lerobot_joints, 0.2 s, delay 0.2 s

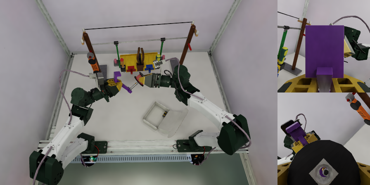R joints 31 73 53 19 -50 48, 256 -6 333, 16 99 -2, 65 -12 -75, 63. L joints -19 49 32 33 47 -30, 225 103 346, 39 -90 19, -90 -32 30, 12. Camera -172 10 950, 50 0 -87, -1 -100 -1
{"right_j1.pos": 30.7, "right_j2.pos": 72.5, "right_j3.pos": 53.1, "right_j4.pos": 18.6, "right_j5.pos": -50.0, "right_j6.pos": 47.7, "right_grip.pos": 68, "left_j1.pos": -18.6, "left_j2.pos": 49.1, "left_j3.pos": 31.6, "left_j4.pos": 33.4, "left_j5.pos": 47.0, "left_j6.pos": -29.6, "left_grip.pos": 13}

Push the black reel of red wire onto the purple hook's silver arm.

{"right_j1.pos": 34.8, "right_j2.pos": 75.1, "right_j3.pos": 50.4, "right_j4.pos": 20.4, "right_j5.pos": -47.4, "right_j6.pos": 47.1, "right_grip.pos": 24, "left_j1.pos": -18.7, "left_j2.pos": 48.7, "left_j3.pos": 31.8, "left_j4.pos": 33.7, "left_j5.pos": 46.1, "left_j6.pos": -29.7, "left_grip.pos": 0}
